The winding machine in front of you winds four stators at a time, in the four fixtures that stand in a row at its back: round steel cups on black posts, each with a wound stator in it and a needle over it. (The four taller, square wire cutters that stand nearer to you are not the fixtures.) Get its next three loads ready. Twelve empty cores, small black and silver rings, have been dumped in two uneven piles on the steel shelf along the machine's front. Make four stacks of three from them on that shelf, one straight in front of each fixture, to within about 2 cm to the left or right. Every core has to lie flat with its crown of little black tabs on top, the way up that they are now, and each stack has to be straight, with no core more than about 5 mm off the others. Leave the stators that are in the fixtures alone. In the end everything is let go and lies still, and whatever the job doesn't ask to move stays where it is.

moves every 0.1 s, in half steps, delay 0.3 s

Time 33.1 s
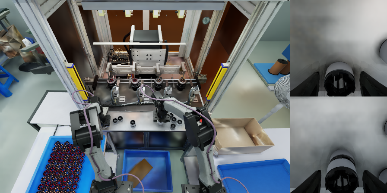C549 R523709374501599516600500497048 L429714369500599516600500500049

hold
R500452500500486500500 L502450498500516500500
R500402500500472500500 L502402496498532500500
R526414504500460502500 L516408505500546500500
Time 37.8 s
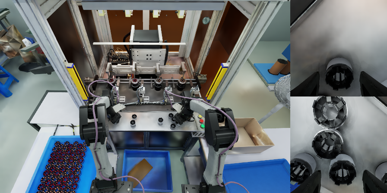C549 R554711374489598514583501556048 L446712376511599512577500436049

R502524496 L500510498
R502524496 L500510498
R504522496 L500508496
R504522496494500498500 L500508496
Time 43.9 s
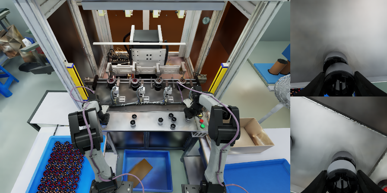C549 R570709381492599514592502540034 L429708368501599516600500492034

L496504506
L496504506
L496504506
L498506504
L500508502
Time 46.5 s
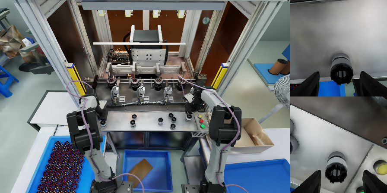C549 R571699385492598518592500540048 L429699372501598518600500491049

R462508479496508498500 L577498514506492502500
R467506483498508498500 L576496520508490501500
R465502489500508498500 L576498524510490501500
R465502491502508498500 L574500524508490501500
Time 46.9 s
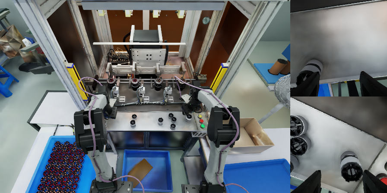C549 R565699383491598516592502540049 L442699374504598517599499488049

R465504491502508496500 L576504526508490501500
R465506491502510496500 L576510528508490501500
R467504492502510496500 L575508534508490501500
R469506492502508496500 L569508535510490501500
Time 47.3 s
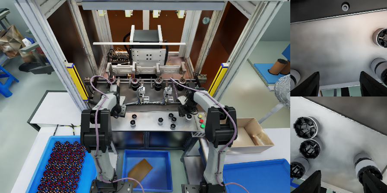C549 R559702381491599513592503538049 L457698377504598521599498487049

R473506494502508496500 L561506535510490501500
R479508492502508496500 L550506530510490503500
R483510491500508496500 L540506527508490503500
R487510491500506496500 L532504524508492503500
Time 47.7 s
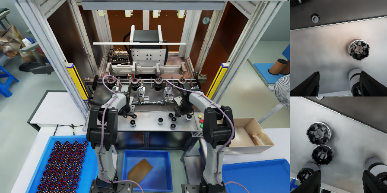C549 R553703381491599514593503537049 L470701380505597522599498488049

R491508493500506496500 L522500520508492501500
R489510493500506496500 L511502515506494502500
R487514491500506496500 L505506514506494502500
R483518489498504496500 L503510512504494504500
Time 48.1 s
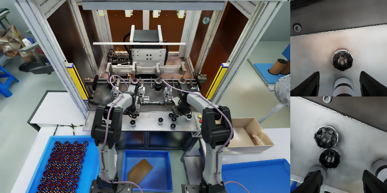C549 R550703381492599515594503535049 L477703383504597524599499489049

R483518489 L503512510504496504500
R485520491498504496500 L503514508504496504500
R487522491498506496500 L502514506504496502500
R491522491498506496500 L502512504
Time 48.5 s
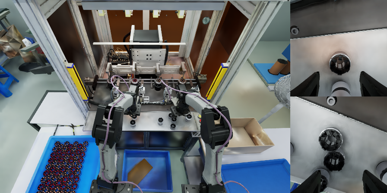C549 R548704381492598516594503534049 L477703384504597525600498490049

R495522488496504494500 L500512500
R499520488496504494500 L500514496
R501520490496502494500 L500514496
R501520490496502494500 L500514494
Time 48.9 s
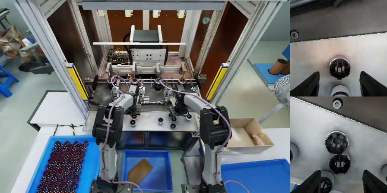C549 R546704381491598517594503533049 L478704385504596527600498491049

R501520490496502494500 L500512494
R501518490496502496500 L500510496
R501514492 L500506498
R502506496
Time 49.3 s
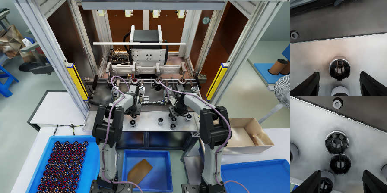C549 R546705381492598517595502532049 L478705385504596527600498491049

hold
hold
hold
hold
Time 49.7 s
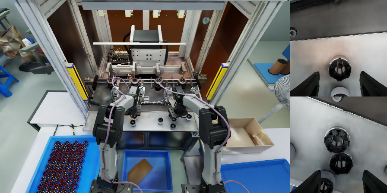C549 R546707379494599515595501532049 L478706385503596526600499492049

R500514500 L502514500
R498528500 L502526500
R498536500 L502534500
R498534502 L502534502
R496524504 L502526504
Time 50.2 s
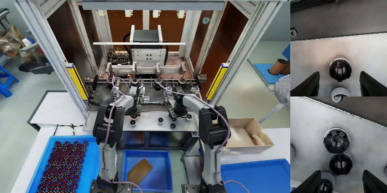C549 R546707379494599515595501532049 L478706385503596527600500492049

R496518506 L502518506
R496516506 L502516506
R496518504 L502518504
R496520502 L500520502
